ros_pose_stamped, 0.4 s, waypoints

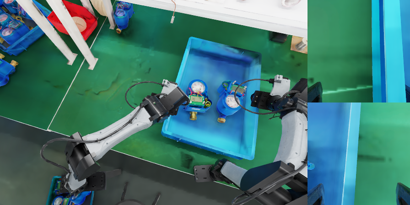R 292 -519 168, 53 -20 -83, -28 -96 5, 79. L 324 -97 134, 53 -15 -84, -34 -94 -4, 79. Camera 70 -38 802, 35 -1 -94, -7 -100 -2
right_pose: {position: {x: 0.2923, y: -0.5186, z: 0.1678}, orientation: {x: 0.947, y: -0.131, z: 0.287, w: 0.064}}
right_gripper: {position: 0.0790}
left_pose: {position: {x: 0.3244, y: -0.0966, z: 0.1339}, orientation: {x: 0.943, y: -0.170, z: 0.285, w: 0.028}}
left_gripper: {position: 0.0791}

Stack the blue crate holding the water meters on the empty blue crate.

right_pose: {position: {x: 0.2644, y: -0.4930, z: 0.1948}, orientation: {x: 0.942, y: -0.192, z: 0.274, w: -0.007}}
right_gripper: {position: 0.0803}
left_pose: {position: {x: 0.2828, y: -0.1112, z: 0.1904}, orientation: {x: 0.947, y: -0.155, z: 0.262, w: 0.106}}
left_gripper: {position: 0.0796}
